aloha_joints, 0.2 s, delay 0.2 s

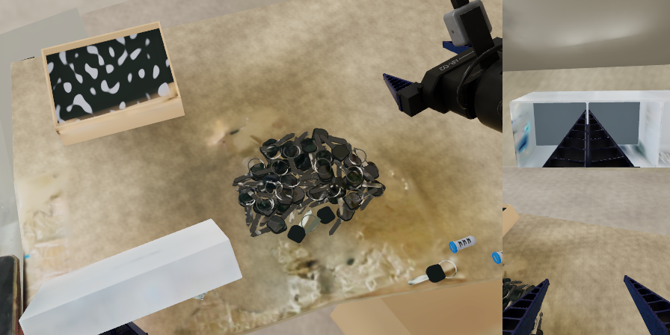R joints -23 -38 -10 -104 -47 67 -96, 538 -313 125, 78 23 -58, 27 -96 -1, 103. L joints -6 25 -59 -80 -129 97 -40, 310 167 169, 69 6 72, 11 -99 -1, 2. Camera 158 36 854, 36 -10 -93, -27 -96 0
[-0.100, 0.429, -1.021, -1.390, -2.247, 1.690, -0.705, 0.02, -0.401, -0.667, -0.168, -1.823, -0.812, 1.169, -1.675, 1.00]

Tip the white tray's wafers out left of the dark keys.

[-0.094, 0.429, -1.023, -1.396, -2.251, 1.690, -0.705, 0.00, -0.401, -0.667, -0.168, -1.823, -0.812, 1.169, -1.675, 1.00]
